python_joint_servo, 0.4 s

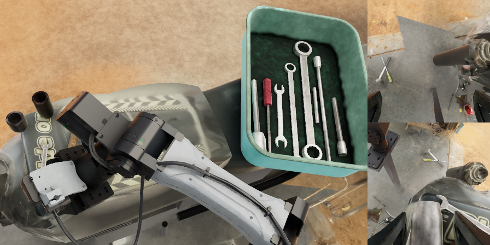R joints 46 111 119 -67 -35 -58, 249 89 143, -12 70 -70, 92 34 18, 52. L joints 13 78 98 -83 5 13, 280 358 168, 46 1 -89, -1 -100 -2, 98. Camera 60 -7 752, 42 -24 -88, -26 -96 13
right.servo_j([0.798, 1.941, 2.081, -1.165, -0.615, -1.016])
right.gripper.move(0.052)
left.servo_j([0.224, 1.360, 1.714, -1.453, 0.094, 0.219])
left.gripper.move(0.098)

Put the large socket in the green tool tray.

right.servo_j([0.798, 1.865, 1.949, -1.084, -0.612, -1.038])
right.gripper.move(0.053)
